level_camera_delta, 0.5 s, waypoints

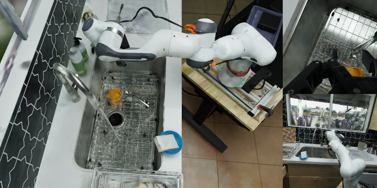R -104 1057 756, 37 92 10, 31 -2 -95, 47. Camera 1346, 0 89 46, 100 0 0

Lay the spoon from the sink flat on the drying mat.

R547604410502582495500
